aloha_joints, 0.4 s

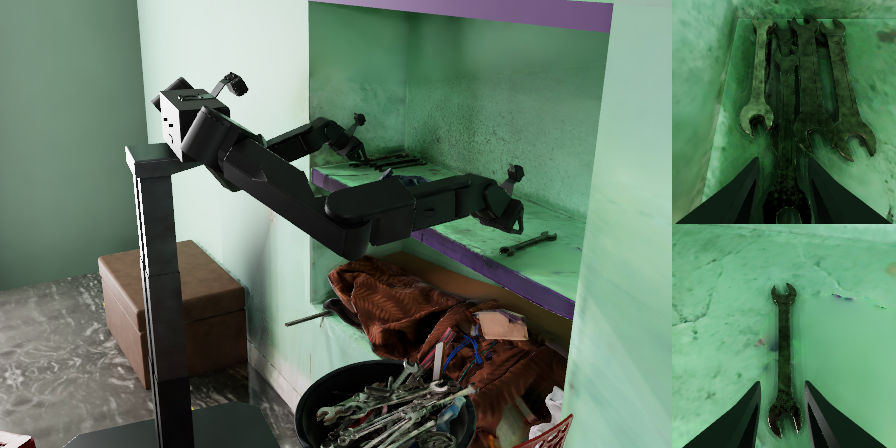R joints -57 56 48 -67 -70 14 47, 604 -432 59, 71 22 -67, 29 -96 0, 34. L joints 36 -34 -23 92 32 27 -68, 576 340 26, 74 10 -66, 13 -99 0, 37. Camera -327 -1708 626, 35 87 -34, 93 -37 0
[0.634, -0.597, -0.396, 1.612, 0.555, 0.467, -1.185, 0.37, -0.993, 0.985, 0.830, -1.174, -1.216, 0.238, 0.825, 0.34]

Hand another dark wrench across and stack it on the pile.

[0.631, -0.585, -0.401, 1.593, 0.554, 0.470, -1.175, 0.38, -0.993, 0.985, 0.830, -1.174, -1.216, 0.238, 0.825, 0.34]
